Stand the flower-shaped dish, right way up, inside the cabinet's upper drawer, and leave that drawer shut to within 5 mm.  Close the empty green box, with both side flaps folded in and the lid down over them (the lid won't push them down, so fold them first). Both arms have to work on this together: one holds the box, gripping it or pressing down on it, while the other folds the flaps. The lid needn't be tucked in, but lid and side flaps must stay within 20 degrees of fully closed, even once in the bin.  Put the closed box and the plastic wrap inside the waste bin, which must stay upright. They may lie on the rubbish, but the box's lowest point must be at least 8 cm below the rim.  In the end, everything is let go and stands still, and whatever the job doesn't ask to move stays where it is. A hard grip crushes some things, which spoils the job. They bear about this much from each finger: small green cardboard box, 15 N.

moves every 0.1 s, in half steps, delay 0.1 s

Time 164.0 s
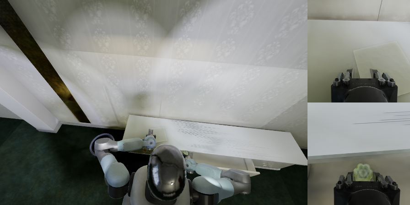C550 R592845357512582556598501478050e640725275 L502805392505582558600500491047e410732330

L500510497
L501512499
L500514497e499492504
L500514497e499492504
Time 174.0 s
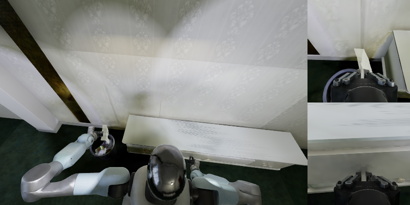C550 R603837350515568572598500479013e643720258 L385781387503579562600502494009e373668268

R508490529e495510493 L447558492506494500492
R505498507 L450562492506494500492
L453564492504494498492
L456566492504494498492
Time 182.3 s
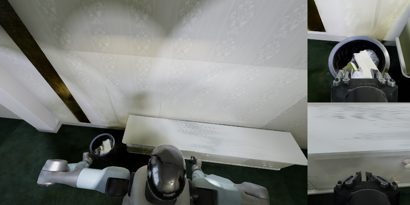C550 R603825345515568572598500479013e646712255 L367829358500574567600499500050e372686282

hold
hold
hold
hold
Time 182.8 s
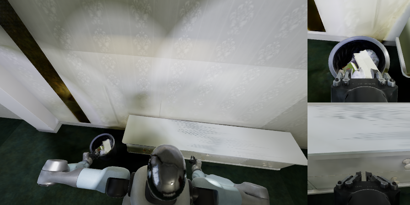C550 R603825345515568572598500479013e646712255 L367829358500574567600499500050e372686282

done
